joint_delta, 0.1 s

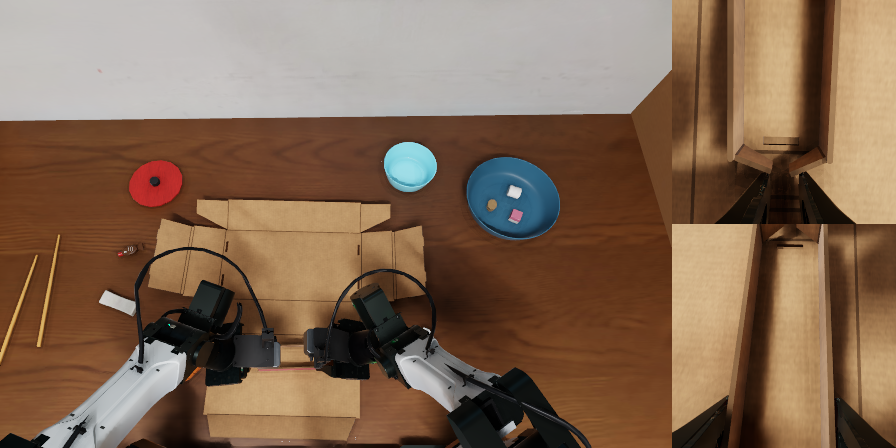R joints 31 91 30 -3 -38 -52, 193 -18 22, -2 70 -71, 100 2 -1, 47. L joints -22 80 35 -38 19 65, 188 123 29, 0 -34 -94, -100 -3 1, 14. Camera 78 -32 896, 41 -2 -91, -2 -100 1

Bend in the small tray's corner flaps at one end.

R500500500500500500499 L498497499502505498499
